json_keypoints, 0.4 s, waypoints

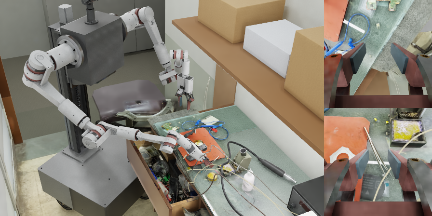R 711 -28 29, 32 55 -77, 86 -51 -1, 36. L 408 238 93, 0 1 -100, -99 10 0, 48. Camera 1298 -1298 1292, -46 68 -56, 83 56 0
{"right": {"points": [672.7, -93.6, 121.3, 686.5, -13.2, 28.9, 734.7, -41.9, 28.1]}, "left": {"points": [407.3, 237.5, 212.8, 374.1, 241.9, 92.7, 441.6, 234.9, 93.0]}}

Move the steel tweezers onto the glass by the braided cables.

{"right": {"points": [676.0, -91.7, 113.7, 688.8, -11.0, 21.3, 738.0, -39.8, 20.5]}, "left": {"points": [406.7, 233.1, 212.7, 372.7, 237.3, 92.7, 441.0, 229.8, 92.7]}}
